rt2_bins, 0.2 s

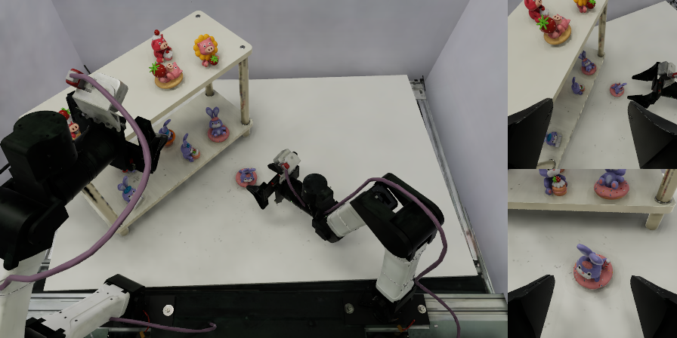R 329 -12 79, 65 75 -12, 75 -66 -1, 82. L 221 204 442, 88 -40 -25, -42 -91 -3, 83. Camera -165 9 952, 51 0 -86, -1 -100 0

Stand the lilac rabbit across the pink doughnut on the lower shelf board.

0 139 142 113 127 128 131 0 128 128 128 128 128 128 0
